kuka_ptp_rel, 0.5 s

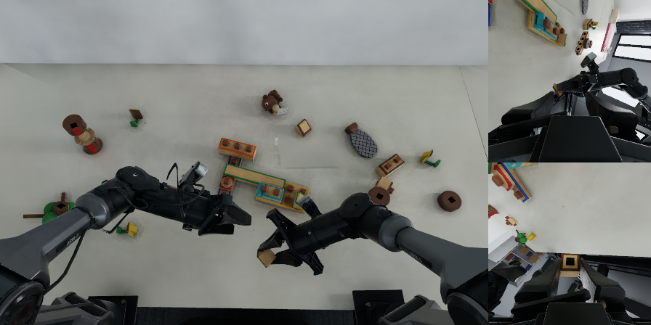R joints 28 87 -29 71 49 7, 134 -50 102, -17 70 -70, -62 -63 -47, 31. L joints -25 87 -39 -74 59 26, 176 21 176, -13 -83 -53, 8 -55 83, 55. Camera 2 2 849, 42 1 -91, 1 -100 0

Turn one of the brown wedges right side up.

R: PTP_REL {A1 -4.35, A2 0.05, A3 3.04, A4 14.18, A5 4.89, A6 26.64}
R: GRIP(0.0)
L: PTP_REL {A1 -0.29, A2 -0.03, A3 0.19, A4 -0.33, A5 -0.24, A6 0.21}
L: GRIP(55.2)
